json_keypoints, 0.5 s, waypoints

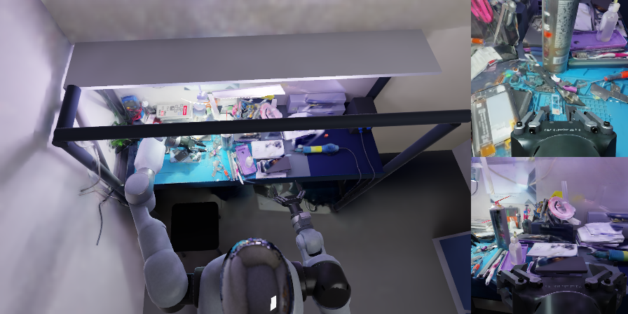R 415 -211 121, 95 16 -28, 16 -99 -3, 102. L 661 168 25, 10 -69 -72, -99 -14 0, 28. Camera 9 39 1302, 42 -2 -91, -5 -100 0
{"right": {"points": [300.8, -230.3, 153.8, 404.8, -150.8, 122.6, 424.2, -270.9, 118.9]}, "left": {"points": [649.7, 250.3, 111.2, 637.6, 164.2, 25.1, 684.9, 170.9, 25.0]}}

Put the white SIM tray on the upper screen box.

{"left": {"points": [653.0, 239.3, 104.0, 640.6, 155.6, 15.8, 686.3, 161.7, 15.6]}}
